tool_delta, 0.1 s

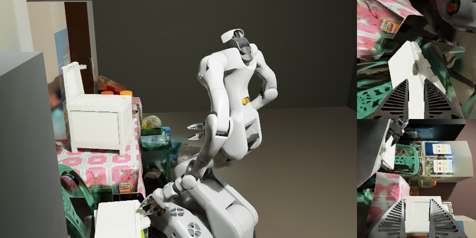R 70 817 1980, -90 0 -44, 0 -100 0, 61. L -180 1053 1506, -71 67 22, 65 74 -18, 38. Base. Camera 945, 0 34 94, 100 0 0

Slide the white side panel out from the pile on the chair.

R500500500500500500501 L493492520496498499501 B500500500
